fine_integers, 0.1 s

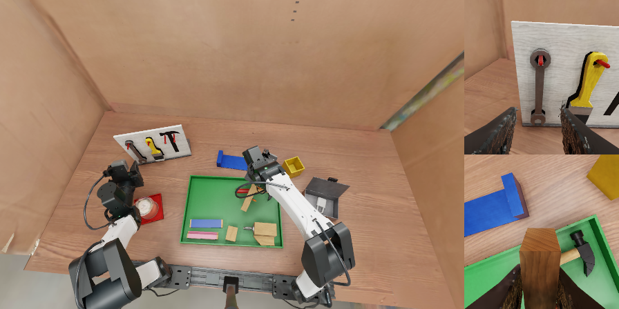R 384 -81 125, 38 -6 -92, -34 -94 -8, 25. L 367 433 179, 94 28 -19, 29 -96 1, 43. Camera 62 10 881, 48 3 -87, 8 -100 1
38420,-8093,12535,-30187,5604,-6089,2524,36661,43323,17924,-22680,-3442,-18744,4332

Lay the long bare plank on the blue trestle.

40492,-6794,14690,-30489,2755,-7599,17,36659,43326,17912,-22689,-3457,-18721,4418
